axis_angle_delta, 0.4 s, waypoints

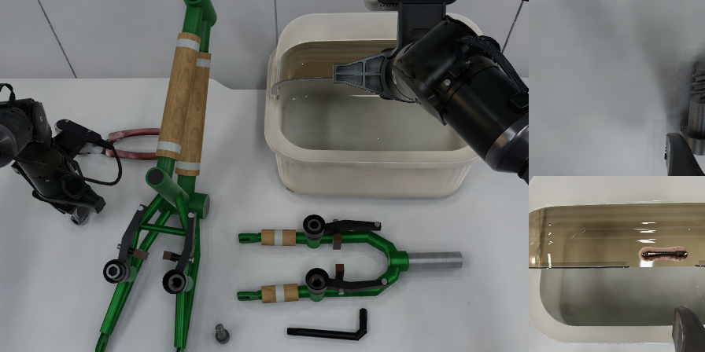R 468 -129 319, 64 -1 -76, -2 -100 -1, 12. L 446 360 37, -2 0 -100, -46 -89 1, 28. Camera -13 -8 852, 54 6 -84, 3 -100 -5

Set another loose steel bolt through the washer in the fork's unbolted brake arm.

right position: 0.0 0.0 0.0; rotation: -0.14 0.99 0.05 0.1; gripper: 1.2
left position: 1.2 -0.6 -1.9; rotation: 0.00 -1.00 0.00 0.5; gripper: 2.7
